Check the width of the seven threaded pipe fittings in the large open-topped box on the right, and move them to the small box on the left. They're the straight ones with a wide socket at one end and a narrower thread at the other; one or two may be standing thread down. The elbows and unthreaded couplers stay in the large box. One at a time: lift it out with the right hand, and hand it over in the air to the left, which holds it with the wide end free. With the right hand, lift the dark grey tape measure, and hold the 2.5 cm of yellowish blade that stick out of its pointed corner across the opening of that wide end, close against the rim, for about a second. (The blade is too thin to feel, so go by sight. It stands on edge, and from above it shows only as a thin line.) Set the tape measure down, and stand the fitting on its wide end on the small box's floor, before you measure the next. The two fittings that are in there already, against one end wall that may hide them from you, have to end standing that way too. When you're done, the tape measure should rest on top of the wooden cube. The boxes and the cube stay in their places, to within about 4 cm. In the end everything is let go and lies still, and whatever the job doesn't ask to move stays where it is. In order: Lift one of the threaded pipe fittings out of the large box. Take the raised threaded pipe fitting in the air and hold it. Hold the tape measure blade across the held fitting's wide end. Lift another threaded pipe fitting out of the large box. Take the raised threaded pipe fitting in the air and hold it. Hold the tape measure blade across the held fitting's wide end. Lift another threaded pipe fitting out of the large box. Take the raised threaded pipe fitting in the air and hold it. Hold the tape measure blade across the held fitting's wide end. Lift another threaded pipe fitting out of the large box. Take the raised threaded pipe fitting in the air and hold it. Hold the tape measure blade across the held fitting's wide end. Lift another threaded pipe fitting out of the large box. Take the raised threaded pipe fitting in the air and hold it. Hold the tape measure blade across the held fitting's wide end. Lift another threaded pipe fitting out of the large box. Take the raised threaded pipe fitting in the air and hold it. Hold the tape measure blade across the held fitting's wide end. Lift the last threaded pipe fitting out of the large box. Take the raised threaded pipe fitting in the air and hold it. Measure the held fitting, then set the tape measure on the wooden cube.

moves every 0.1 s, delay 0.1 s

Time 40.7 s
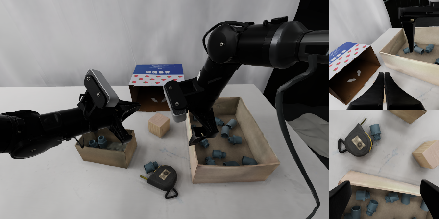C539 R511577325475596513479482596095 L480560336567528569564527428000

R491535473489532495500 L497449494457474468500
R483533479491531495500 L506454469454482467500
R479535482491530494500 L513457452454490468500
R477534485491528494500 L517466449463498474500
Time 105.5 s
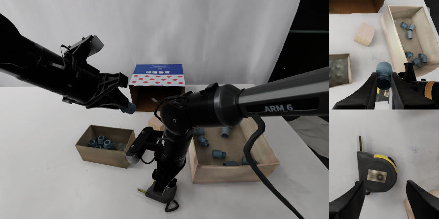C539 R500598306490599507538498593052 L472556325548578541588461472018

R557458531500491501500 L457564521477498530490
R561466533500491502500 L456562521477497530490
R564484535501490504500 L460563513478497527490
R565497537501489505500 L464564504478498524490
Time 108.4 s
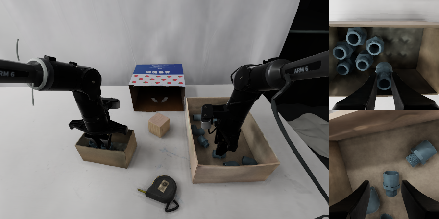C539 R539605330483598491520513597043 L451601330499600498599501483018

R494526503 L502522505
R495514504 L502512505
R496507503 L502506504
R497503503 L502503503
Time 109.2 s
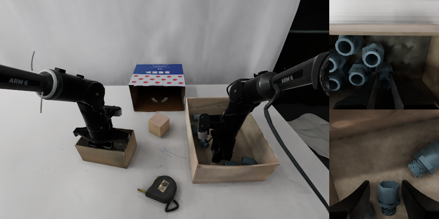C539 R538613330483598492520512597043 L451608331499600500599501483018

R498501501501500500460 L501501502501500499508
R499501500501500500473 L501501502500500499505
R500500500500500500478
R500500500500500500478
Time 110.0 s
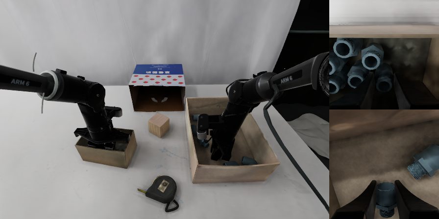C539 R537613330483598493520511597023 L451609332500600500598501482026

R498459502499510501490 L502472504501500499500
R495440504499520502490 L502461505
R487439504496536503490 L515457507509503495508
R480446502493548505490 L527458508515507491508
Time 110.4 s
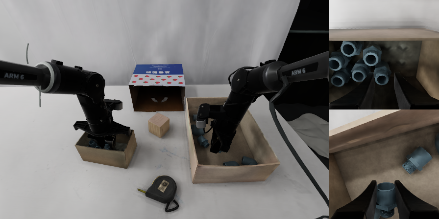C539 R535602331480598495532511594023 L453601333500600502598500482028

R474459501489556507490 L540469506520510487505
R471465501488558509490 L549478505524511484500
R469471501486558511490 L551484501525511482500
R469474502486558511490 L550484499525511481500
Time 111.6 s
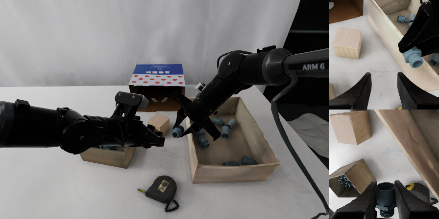C539 R505585333451587508564541435023 L492582328556562555580478443034

R490497503492519507490 L508484494508502492500
R496497502496509504490 L503488498505501495500
R499498501499503501490 L501491499503500497500
R500498501 L501493499502500497500
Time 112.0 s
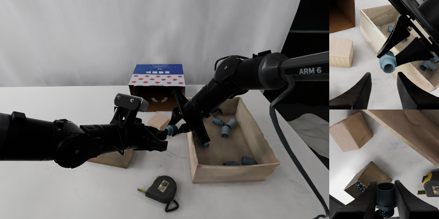C539 R502585333447584511545538419023 L495580326561554558577477440034

R501498501 L501493499502500498500
R501498501 L500493499
R501498501 L500495499
R501498501 L500497500
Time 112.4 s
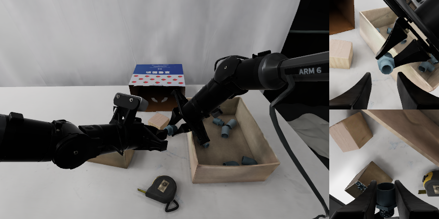C539 R502585333447584511544538419023 L495578326562552559577477440034

R501498501
R501498501
hold
R500498501
R500498501
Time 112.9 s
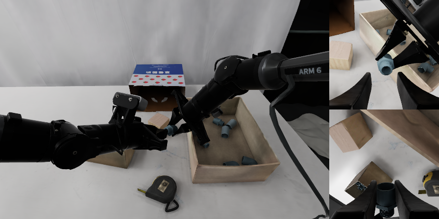C539 R502585333447584511544538419023 L495578326562552559576477440034

L506506502501500499500
L512512504
L515516509
L516518513
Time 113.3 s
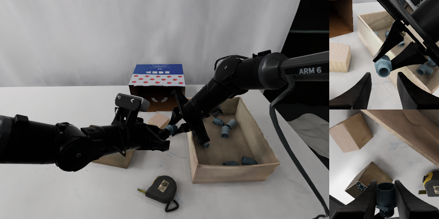C539 R502585333447584511544538419023 L497579326563550560576477439034

L512510511
L508504507
L505501504
L504501503
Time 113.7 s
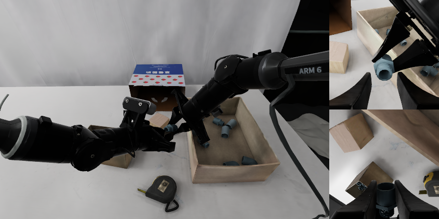C539 R502585334447584511544538419023 L499582329562550560577477440034

L504501503
L503502502
L502501502500500500466
L501501501500499500466
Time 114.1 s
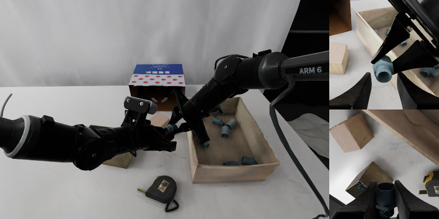C539 R502585334447584511544538419023 L500583329562550560576477440027

L501500501500499500481
L501500500501500500483
L500500500500500500483
L500500500500500500483
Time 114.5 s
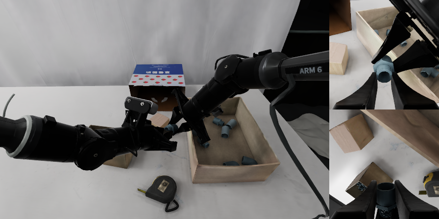C539 R502585334447584511544538419023 L500583329562550560577477440018

R499500499500500501522
R499500499500500501522
R499500499500500500517
hold
hold
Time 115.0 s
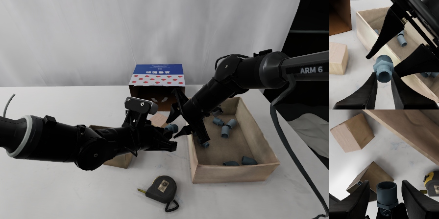C539 R502585334447584512543539419044 L500583329562550560577477440018

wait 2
L492493492
L484487484
L473470471498500498490
L465457461496500496490
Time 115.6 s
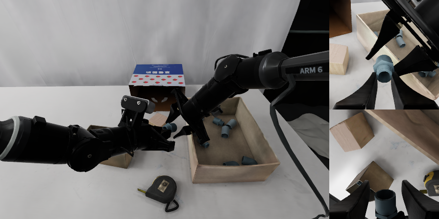C539 R502585334447584511544539419044 L498579327563549561576477440018

R499503496502494498500 L476441466490501491490
R497505491504488496500 L491432473486502487490
R493509482509475491540 L493426482484500487490
R491513475512464487540 L486423488484496488490
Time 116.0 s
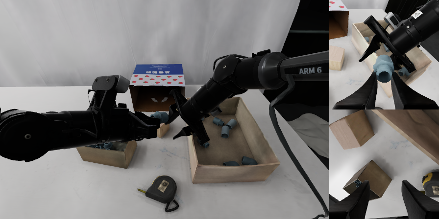C539 R501585332448585511550540423051 L493558317569546556572462442018

R490516469516455484538 L479439492487493493490
R491517466517449483519 L476456494490493496490
R493517467517447483507 L481479497493495499490
R496517467516446484500 L488493498496497501490
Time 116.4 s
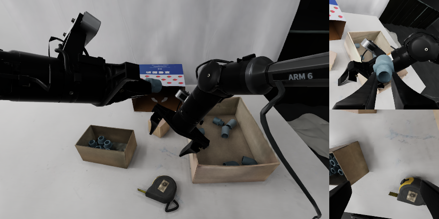C539 R497589322459591503585540465096 L489537315571545554570448451018

R498516470515445484500 L493499498
R499515471515445484500 L495500498
R501514473514445484500 L495499499
R501514476514444485500 L496498499
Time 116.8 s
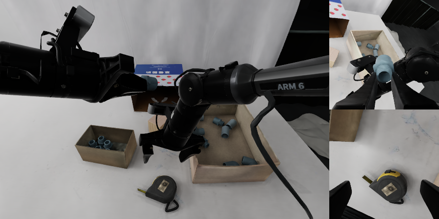C539 R496593312474597499592525529096 L487537315570547554571447454018

R502512478513445485500 L497498499
R503512480512446485500 L497499500
R504510484509456487500
R504508489507465490500
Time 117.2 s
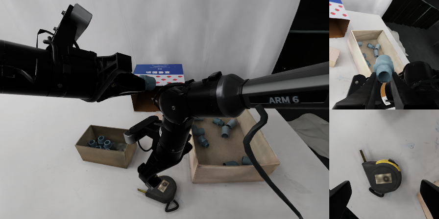C539 R496596304488599503560505580096 L486536315570547554571447454018

R504506494503479493500
R503506497501490496500
R503505499499496497500
R503505499499498498500
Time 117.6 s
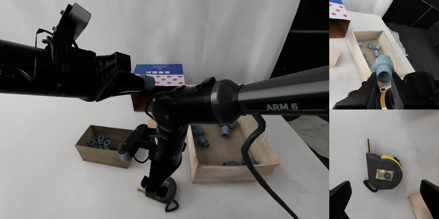C539 R496596303492600506541498591096 L486536315570547554572447454018

R503505499
R502505500
R502504500
R502503500
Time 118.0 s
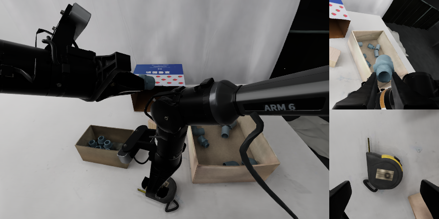C539 R496597302493600505540498592096 L486536315570547554572447454018

hold
hold
hold
R501510500
R500519501
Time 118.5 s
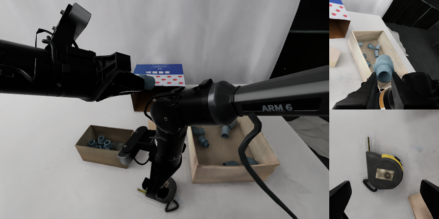C539 R497598302494600505539498592096 L486536315569547554572447454018

R499531502
R495538504
R494533504
R493526503502501503500
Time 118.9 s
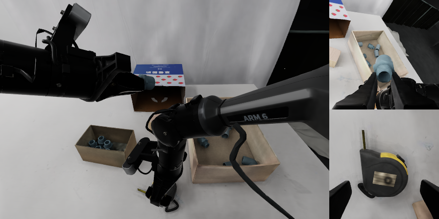C539 R498608302497600503539498592096 L486536315569547554572447454018

R493514502502500503500
R493505502501500503500
R494500501
R494499501
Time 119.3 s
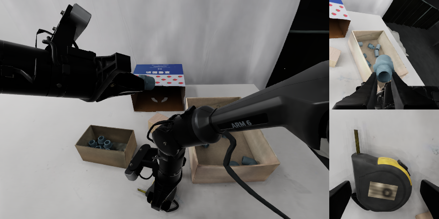C539 R498613302497600504538498592096 L486536315569547554572447454018

R494499501
R494499501
R495499501501501502460
R496499501501501501460
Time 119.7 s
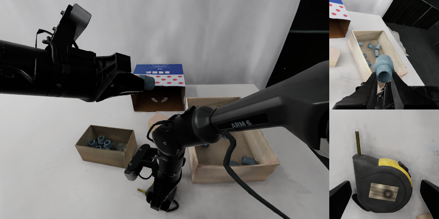C539 R498613302496600504538498592089 L486536315569547554572447454018

R497499500501501501460
R498500501500501500460
R499500501500500500460
R499499501501500500460
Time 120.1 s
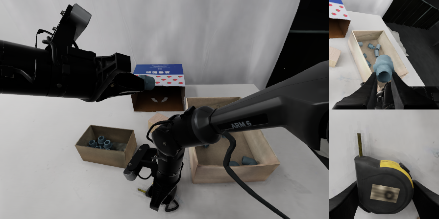C539 R497613302495600504538498592067 L486536315569547554572447454018

R500489501501501501490
R501478501
R512457500502508509490
R523439500503513515490
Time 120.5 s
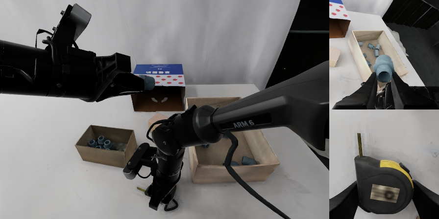C539 R497610303493600505540498592067 L486536315569547554572447454018

R530429502502520522490
R532426503501523526490
R525424508499523529490
R517423512498523531490
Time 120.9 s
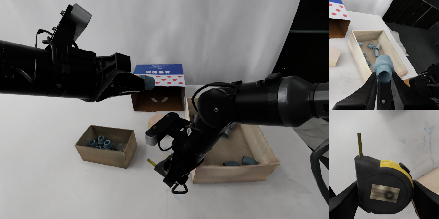C539 R505588305471595512560508579067 L486536315569547554572447454018

R505423518497521532490
R495421523498519532490
R485427521498514528490
R481435517498511524490
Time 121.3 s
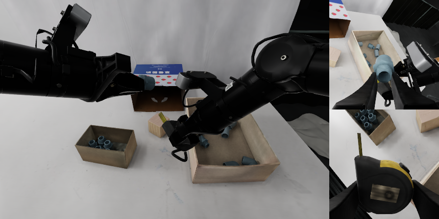C539 R507565312446581520573533560067 L486536315569547554572447454018

R481453503499506516490
R482468494499503509490
R488481492500500505490
R493485494502500503490
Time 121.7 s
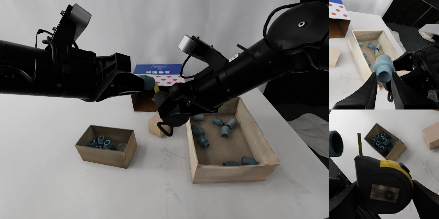C539 R501553314435573523571547552067 L486536315569547554572447454018

R498487498503500502490
R499487499503500502490
R500488500504499502490
R500488500504499502490
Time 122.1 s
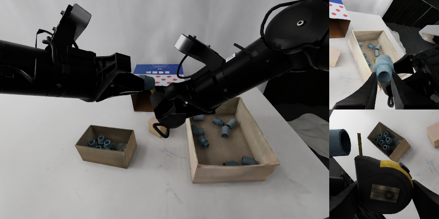C539 R500553313435573522571548552067 L486536315569547554572447454018

R500490501503499501490
R500493501
R501497500
hold
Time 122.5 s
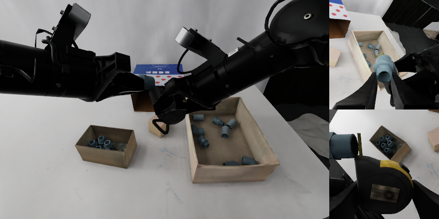C539 R499550313434571524570547554067 L486536315569547554572447454018

hold
hold
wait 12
R507507504501500499490
R515515509501499498490
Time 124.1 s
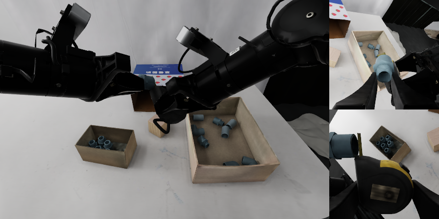C539 R500550313434571524570547554067 L486536315570547554572447454018

R521537497502493488490
R522557483503488479490
R517573474503483471490
R512579473504479468490
